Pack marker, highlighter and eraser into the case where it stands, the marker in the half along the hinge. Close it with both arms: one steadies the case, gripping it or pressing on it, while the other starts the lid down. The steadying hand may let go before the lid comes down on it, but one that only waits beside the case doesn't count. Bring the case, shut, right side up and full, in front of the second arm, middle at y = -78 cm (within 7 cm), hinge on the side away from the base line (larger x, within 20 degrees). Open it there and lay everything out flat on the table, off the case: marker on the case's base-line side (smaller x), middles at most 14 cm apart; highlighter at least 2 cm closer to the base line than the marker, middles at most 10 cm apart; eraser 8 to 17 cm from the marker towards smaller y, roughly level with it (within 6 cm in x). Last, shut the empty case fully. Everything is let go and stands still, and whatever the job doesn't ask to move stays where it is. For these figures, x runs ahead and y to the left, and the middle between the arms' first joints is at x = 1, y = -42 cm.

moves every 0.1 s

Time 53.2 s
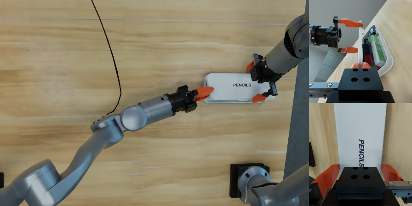C600 R591672242500589454500454411089 L561670240594518528500416555009

L501500498
L501500498
L501500498
L501500498
L501500498
R500499500500500500514 L501500498
L501500498
R500491504507500500500 L501500498
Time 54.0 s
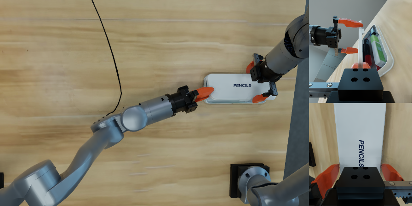C600 R591671242500589455500455411090 L561670240594518528500416555009

R500484508513500500500
R500468506515500499500
R501458501513500499500
R501458497513500499500 L500497503494500500500
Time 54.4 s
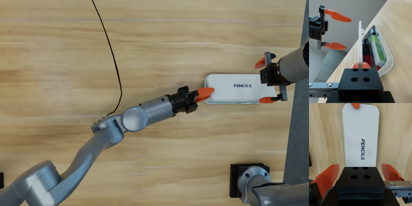C600 R591659244500596473500473404090 L562670239594519527500417556009

R502464492512500499500 L500495506487500501500
R502478487511500499485 L499492511480500501500
R502489485510500500485 L499490514475500501500
R503496476510500500474 L499490516473499501500
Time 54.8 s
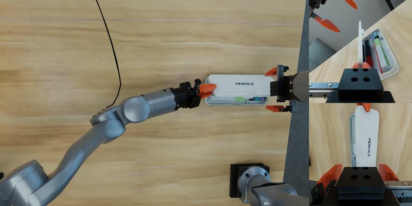C600 R591651239500599488501488401073 L562667242595526519501439580009

R504499471511500499481 L499491517473499501500
R504500474509500499481 L499493518473499501500
R503500481507500500490 L499494519473499502500
R502500490503500500495 L499496520474499501500
